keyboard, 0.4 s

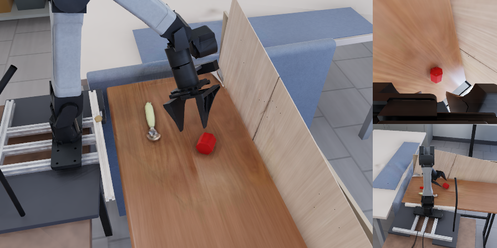R 12 631 649, 31 84 -45, 83 -47 -31, 66. Camera 705, 0 70 72, 100 0 0

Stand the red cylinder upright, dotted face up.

> x1
